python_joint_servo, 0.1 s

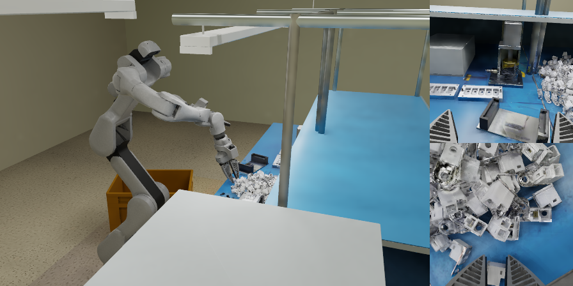R joints 31 -36 -111 -117 165 36 -55, 481 -9 24, 27 14 -95, -58 -77 -28, 22. L joints 127 -15 -6 -163 2 16 -17, 337 260 199, 93 0 -36, 1 -100 2, 119. Camera 993 -1658 848, -33 88 -34, 94 35 0
right.servo_j([0.543, -0.630, -1.939, -2.038, 2.887, 0.621, -0.963])
right.gripper.move(0.022)
left.servo_j([2.219, -0.267, -0.106, -2.843, 0.037, 0.275, -0.296])
left.gripper.move(0.119)

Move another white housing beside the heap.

right.servo_j([0.540, -0.628, -1.941, -2.034, 2.885, 0.620, -0.962])
right.gripper.move(0.011)
